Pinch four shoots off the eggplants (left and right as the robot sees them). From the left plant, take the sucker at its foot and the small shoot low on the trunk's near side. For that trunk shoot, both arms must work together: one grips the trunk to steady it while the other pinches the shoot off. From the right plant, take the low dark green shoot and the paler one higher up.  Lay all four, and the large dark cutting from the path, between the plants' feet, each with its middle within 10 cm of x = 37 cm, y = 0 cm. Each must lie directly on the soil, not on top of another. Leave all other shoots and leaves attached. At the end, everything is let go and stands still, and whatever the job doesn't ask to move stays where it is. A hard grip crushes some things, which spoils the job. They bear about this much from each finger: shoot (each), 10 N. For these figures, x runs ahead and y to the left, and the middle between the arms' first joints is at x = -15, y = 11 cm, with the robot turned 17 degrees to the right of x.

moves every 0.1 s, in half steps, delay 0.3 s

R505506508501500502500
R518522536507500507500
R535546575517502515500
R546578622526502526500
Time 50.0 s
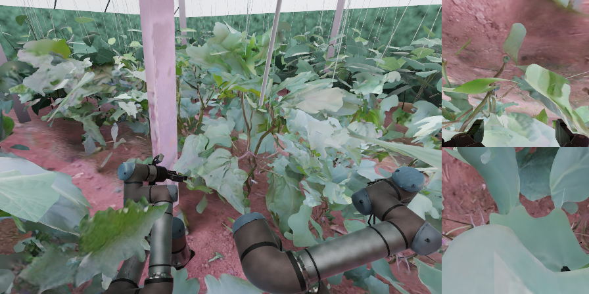C527 R660664419529587540418501557088 L451666495562549562426511566088

R547614669533504538500
R532646706535504549500
R519624670528504541500
R494642683527504547500
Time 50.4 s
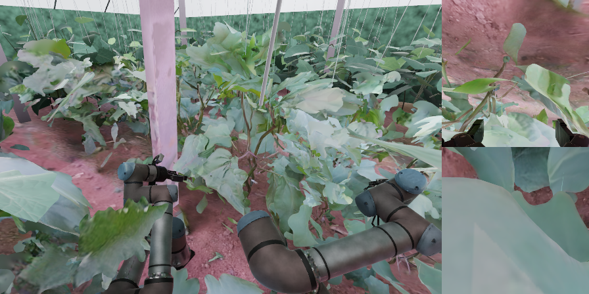C527 R665670429523586546419491558088 L451666495562549562426511566088

R467656688526504552500
R441672695523504556500
R445638653519502545500
R429634639514502545500
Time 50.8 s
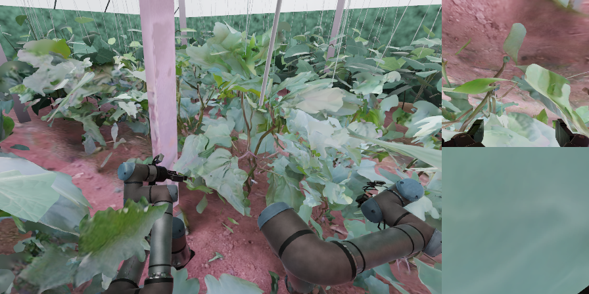C527 R667687451508582557424469557088 L451666495562549562426511566088

R426618615511500540500
R433596589509500532500
R449568562505500523500
R467542537502500515500
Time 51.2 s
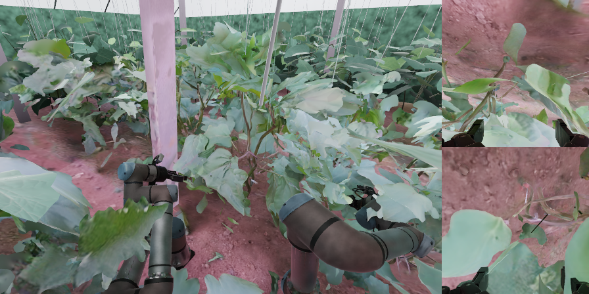C527 R661702469495578562432451555088 L451666495562549562426511566088

R481522519501500509500
R490512511
R494506506
R497504502
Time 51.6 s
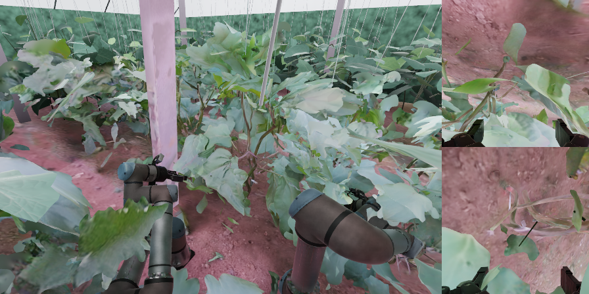C527 R655712477486575564438443553088 L451666495562549562426511566088

hold
hold
hold
hold
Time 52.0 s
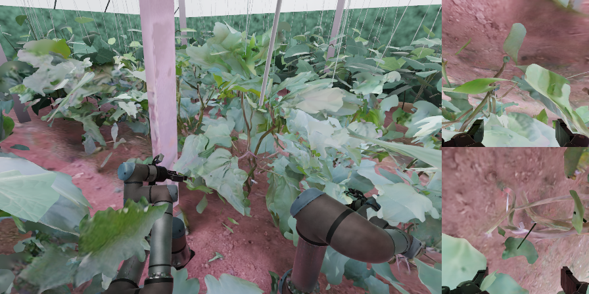C527 R654713478485575564439442553088 L451666495562549562426511566088

hold
R500514512
R497550540
R489584566
R485596571
R486578556
R488552538
R494530520
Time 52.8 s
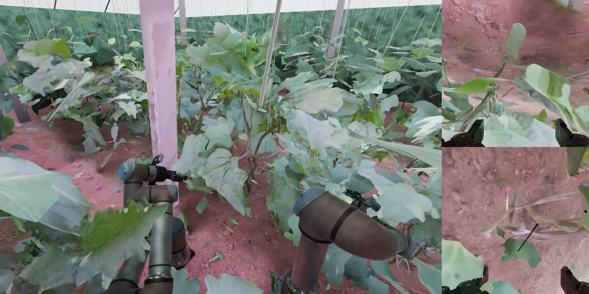C527 R654717482485575565439442553088 L451666495562549562426511566088

R496514509
R499508506
R499504503
hold
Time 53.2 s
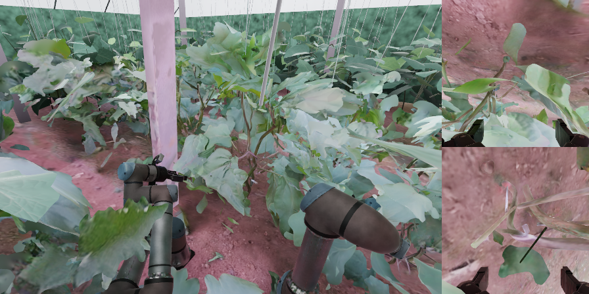C527 R652725487485575565439442553088 L451666495562549562426511566088

hold
hold
hold
hold
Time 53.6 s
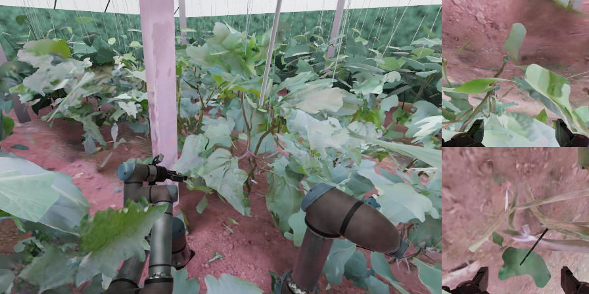C527 R652726488485575564439442553088 L451666495562549562426511566088

R502498499
R503498498
R504498500
R504498500
R504498500502500499476
R503498501502500499476
R502498499502500499476
hold
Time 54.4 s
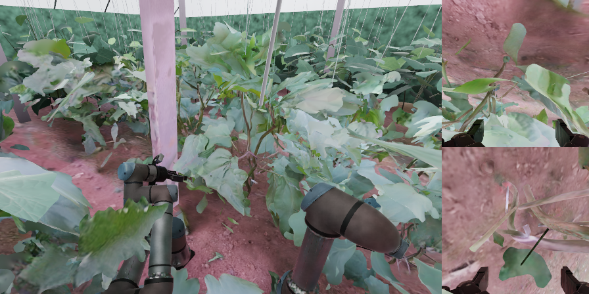C527 R652726488485575564439442553088 L451666495562549562426511566088

R500500500500500500490
hold
hold
hold
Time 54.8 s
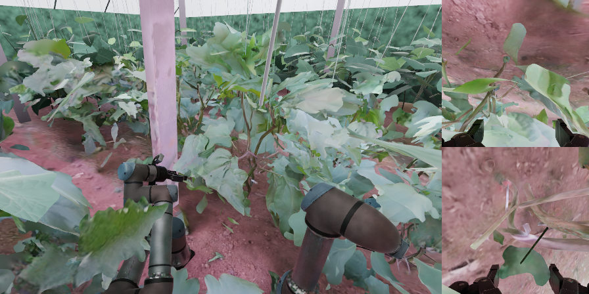C527 R652725488485575565438442553064 L451666495562549562426511566088

R502502499
R504502500
R512502500
R519500500
R523486483501500497500
R526470467501498494500
R525448437505494482500
R525432411509492473500
R519438413511490472500
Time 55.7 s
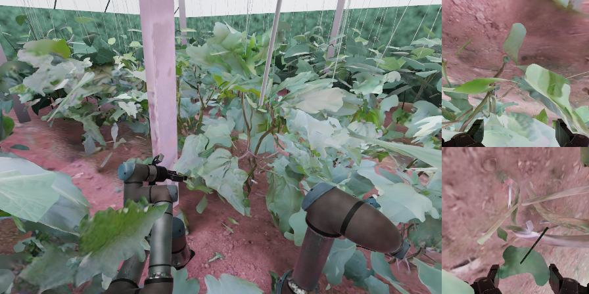C527 R655725487485575565438442553063 L451666495562549562426511566088

R515448422509492473500
R510460437508492476500
R508468448506494480500
R506472454507494481500
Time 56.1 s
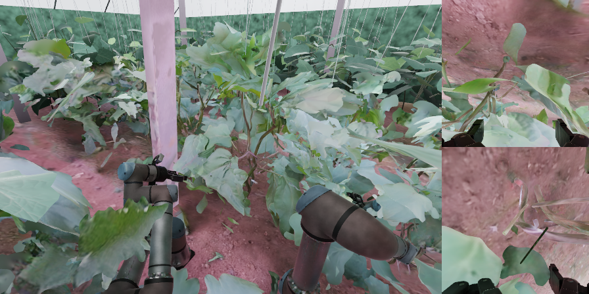C527 R658717477491573567431447549063 L451666495562549562426511566088

R506474456505494482500
R505478464505494485500
R505480466505496485500
R506480468504496488500
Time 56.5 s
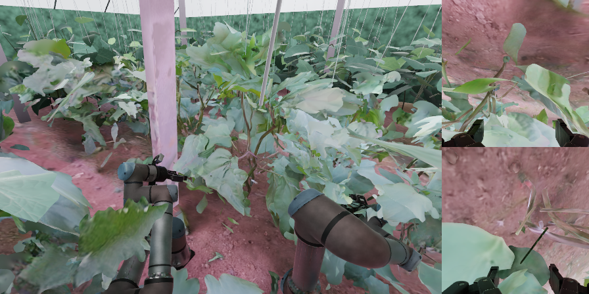C527 R659713471495572569425452545063 L451666495562549562426511566088

R504482469504496488500
R505482471504496488500
R504484472503496489500
R503484475503496489500
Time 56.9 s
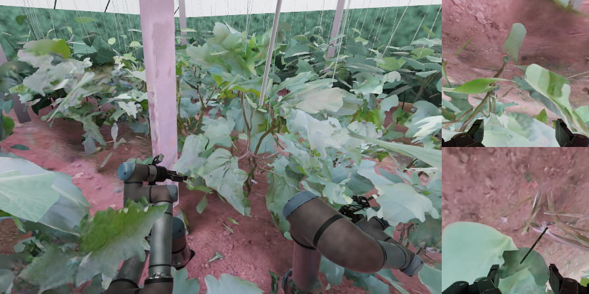C527 R659711467498571571421455543063 L451666495562549562426511566088

R502486477504496491500
R502488480502498492500
R501490483503498493500
R501490483503498493500
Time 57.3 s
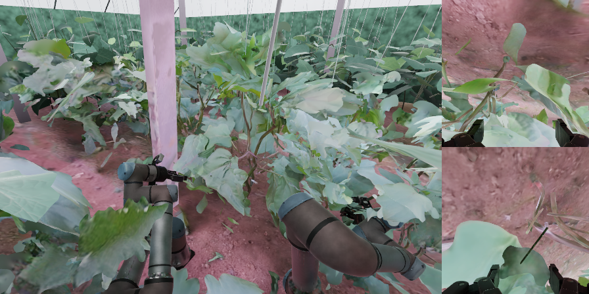C527 R660709464501570572419459541063 L451666495562549562426511566088

R500492486501498494500
R501492487
R500492488502498496500
R501494490
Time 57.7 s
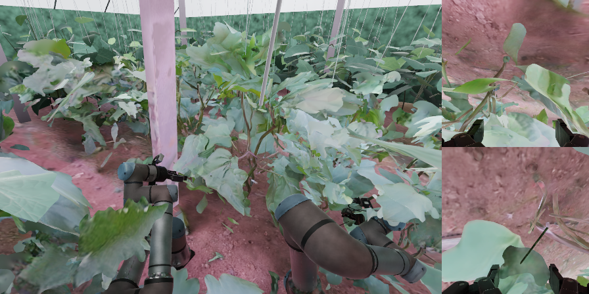C527 R660708461502569573417461540063 L451666495562549562426511566088

R501494490502498496500
R501494490
R500496493
R500496493501500497500
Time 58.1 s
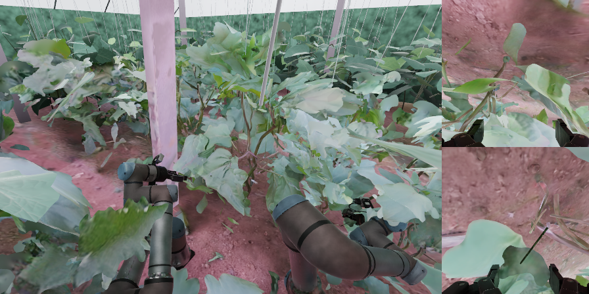C527 R661707460503568573416462539063 L451666495562549562426511566088

R500496493
R500496493501500497500
R500496493
R500496493501498497500
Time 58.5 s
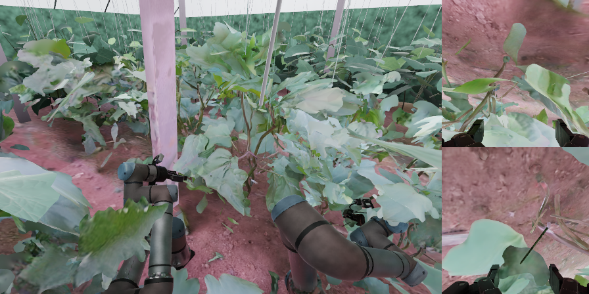C527 R661706459503568573415463538063 L451666495562549562426511566088

R500496493
R500496493501498497500
R500496493
R499496494
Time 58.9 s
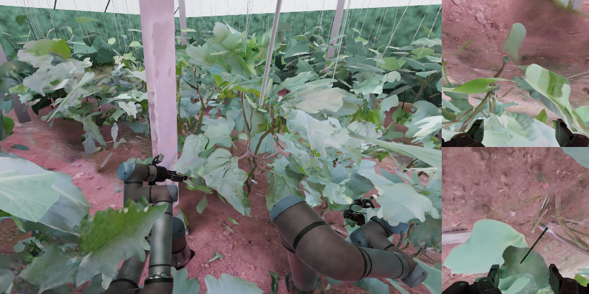C527 R661706458504567574415464538063 L451666495562549562426511566088

R500498496
hold
hold
hold
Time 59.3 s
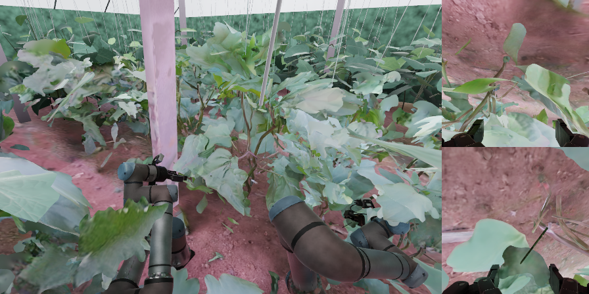C527 R661705458504567574414464537063 L451666495562549562426511566088

hold
R466530514500492500500
R379602540497470507500
R255686557494442513500
R269674550494446513500
R314636534495458510500
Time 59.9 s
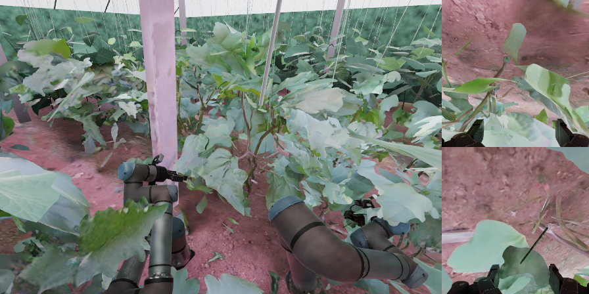C527 R659707458503567574414464536063 L451666495562549562426511566088

R251660509492448514500
R307620501495460510500
R241646478491446513500
R298610475495458510500
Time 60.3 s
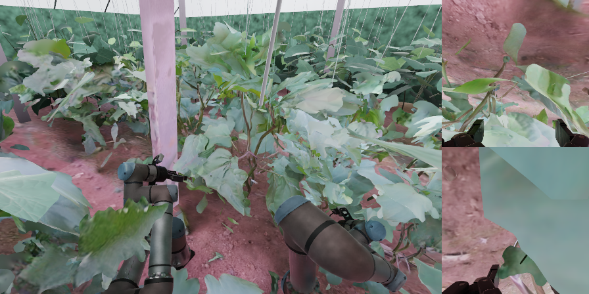C527 R633727464484569571410460518063 L451666495562549562426511566088

R309598466494460509500
R367566472497474507500
R415542480498482504500
R452522488499490503500
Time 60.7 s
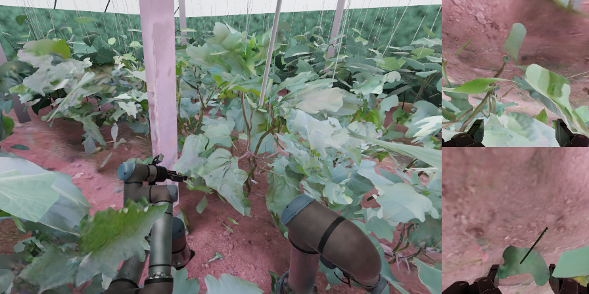C527 R606743462467569564410456502063 L451666495562549562426511566088

R475510494
R489504497
R493502500
hold
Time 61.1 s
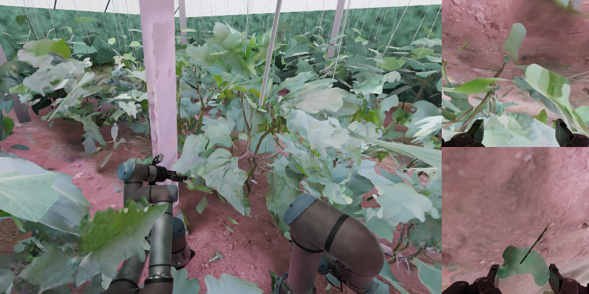C527 R597747460462569561411455496063 L451666495562549562426511566088

hold
hold
hold
hold
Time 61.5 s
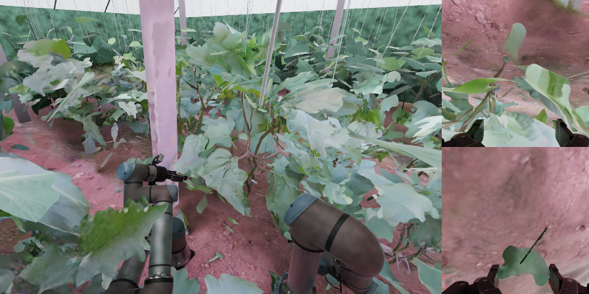C527 R595748460461569561411455495063 L451666495562549562426511566088

hold
R503500508499498498500
R506502532500490493500
R507508568502480485500
R502520612507468477500
R490538653510458470500
R467558686515452467500
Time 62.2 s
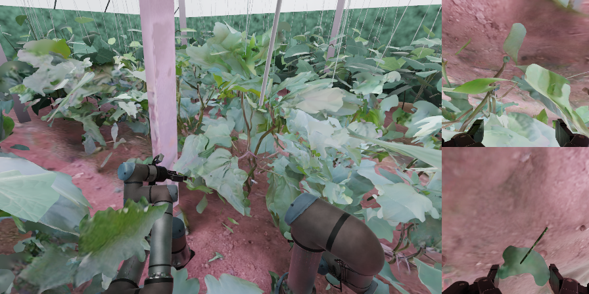C527 R596748462461570560411456493063 L451666495562549562426511566088

R442580701517448466500
R421594698519450467500
R412596676517456471500
R420582635514466477500
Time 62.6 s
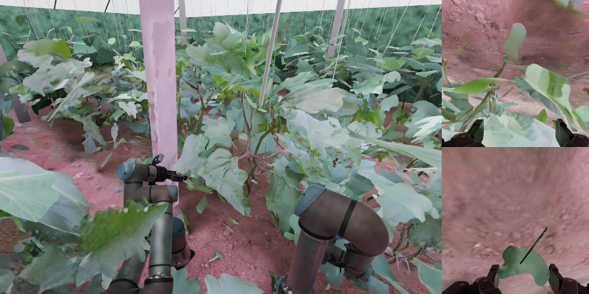C527 R594752480459572556409467476063 L451666495562549562426511566088

R440560589509476485500
R462536552506486491500
R481520526504492495500
R491510513
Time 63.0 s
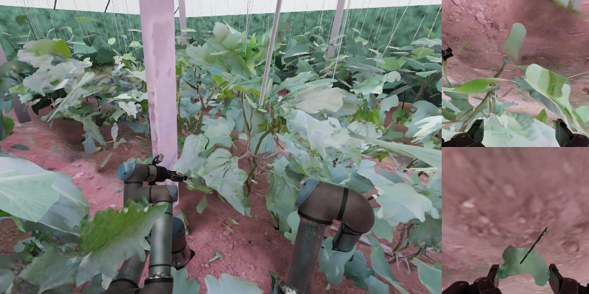C527 R586761498458573554411479460063 L451666495562549562426511566088

R496506505
hold
hold
hold
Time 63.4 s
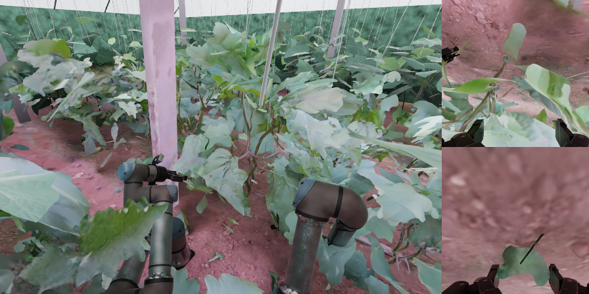C527 R582765503458573553412482455063 L451666495562549562426511566088

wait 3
R502498499498500501509
R502498499498500501509
R502498499498500501509
R502498499500500500509
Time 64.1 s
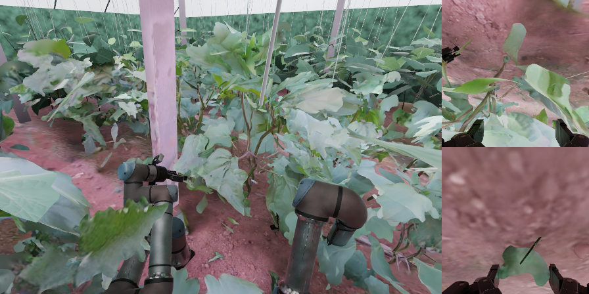C527 R582765503458573553413483455063 L451666495562549562426511566088

hold
hold
hold
hold
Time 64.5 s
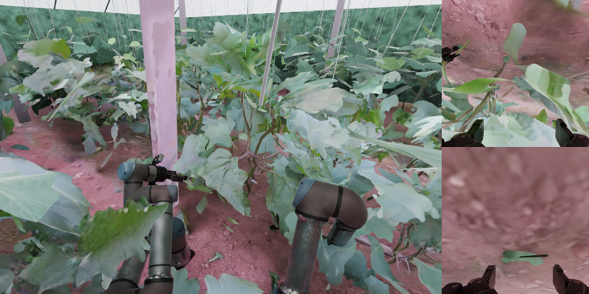C527 R582765503457574553413482455072 L451666495562549562426511566088

hold
hold
hold
R508494486
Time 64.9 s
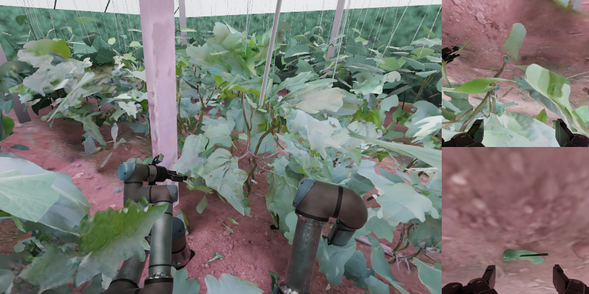C527 R582765503458573553413482455072 L451666495562549562426511566088

R532476449498500501500
R556454394498500504500
R572432337500500507500
R570422288505500511500
R550424263508502514500
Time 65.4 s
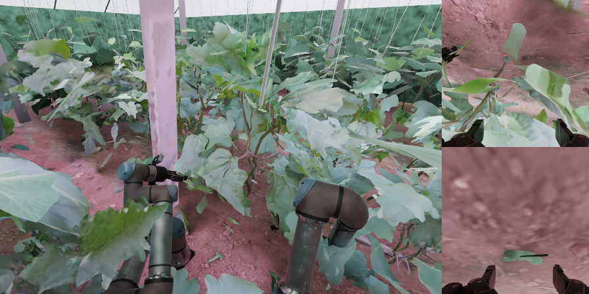C527 R585763500458573553413482455072 L451666495562549562426511566088

R522438267512504516500
R496456297516506514500
R482474346515506512500
R481486401511506510500
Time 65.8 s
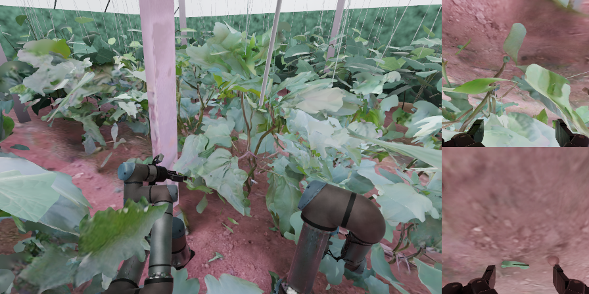C527 R593754475454571554413479454072 L451666495562549562426511566088

R484494444508504505500
R490498473
R494500487
R499500494
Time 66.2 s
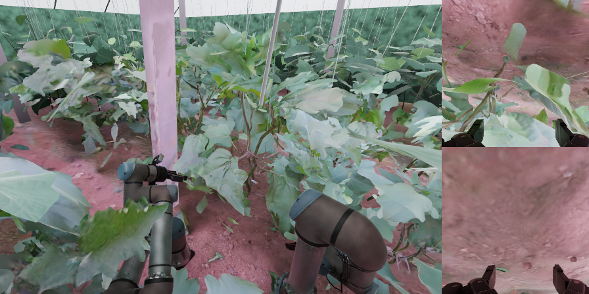C527 R592751458453566559413478455072 L451666495562549562426511566088

hold
hold
hold
hold
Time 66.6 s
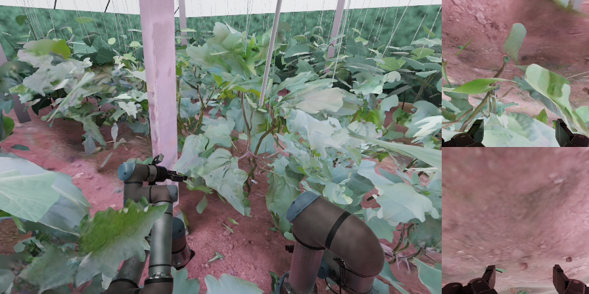C527 R591751456453564560413478455072 L451666495562549562426511566088

hold
R524480511507500493500
R581430532529504475500
R658356549554508447500
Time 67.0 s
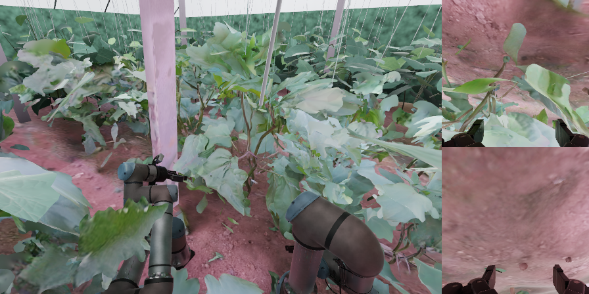C527 R591751455453564560413478455072 L451666495562549562426511566088

R648366544551508449500
R694306539564508425500
R650348524549506439500
R672304510554508421500
R667290492554508412500
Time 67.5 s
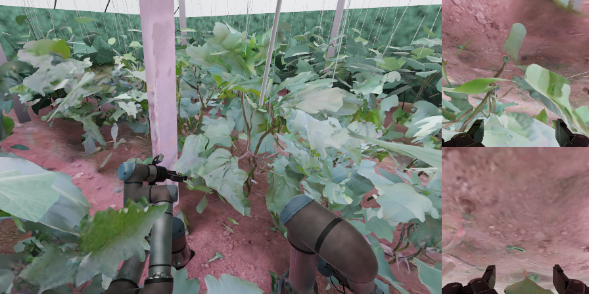C527 R607737461466559573410502456072 L451666495562549562426511566088

R632328488543508429500
R605354484533506437500
R564404486519504459500
R537442491512502474500
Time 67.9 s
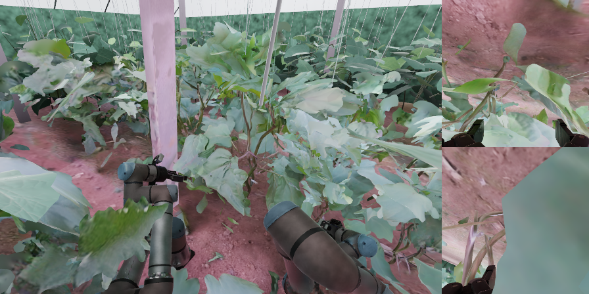C527 R627714462486548586416540464072 L451666495562549562426511566088

R520468494505502485500
R511484498503502493500
R504492500
R503496501
